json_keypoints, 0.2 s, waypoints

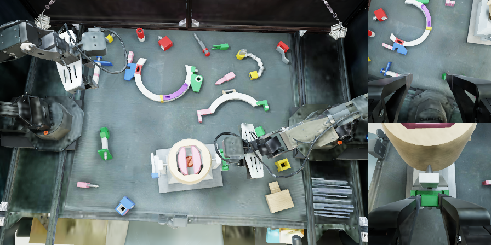R -120 -134 160, -11 56 -82, 99 15 -3, 21. L 66 253 302, 8 -32 -94, -96 -27 1, 50. Camera -254 -10 1008, 27 1 -96, 4 -100 0
{"right": {"points": [-107.5, -201.2, 258.8, -141.0, -137.0, 160.8, -100.0, -130.8, 159.7]}, "left": {"points": [56.5, 291.0, 415.7, 32.7, 243.1, 302.6, 100.2, 262.2, 302.1]}}

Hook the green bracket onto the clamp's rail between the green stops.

{"right": {"points": [-107.4, -201.3, 258.7, -148.3, -138.3, 161.1, -92.7, -129.7, 159.5]}, "left": {"points": [56.5, 291.0, 416.1, 32.5, 242.9, 303.0, 100.9, 262.7, 302.6]}}
